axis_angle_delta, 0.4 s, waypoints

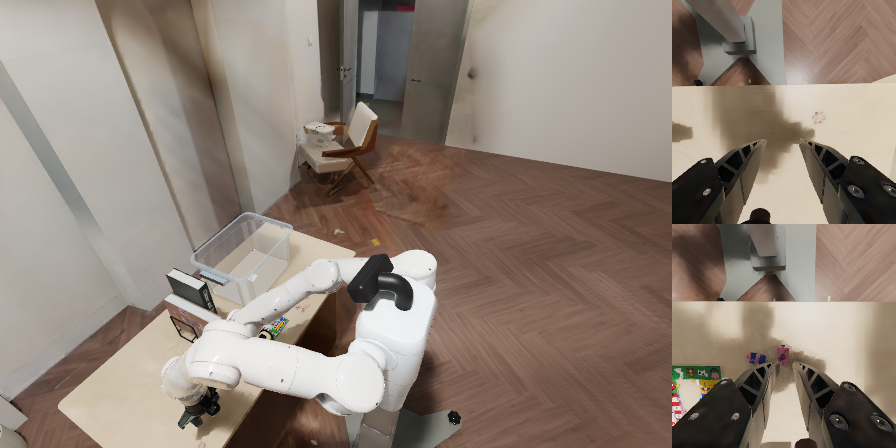R 434 141 20, 0 1 -100, -8 100 1, 23. L 420 361 72, 0 0 -100, -8 100 0, 39. Camera -158 501 1169, 43 -67 -61, -84 -54 0

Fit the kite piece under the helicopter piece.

right position: -0.1 -0.1 -0.7; rotation: -0.99 0.16 0.00 0.2; gripper: 2.4
left position: 0.0 0.0 0.0; gripper: 4.0
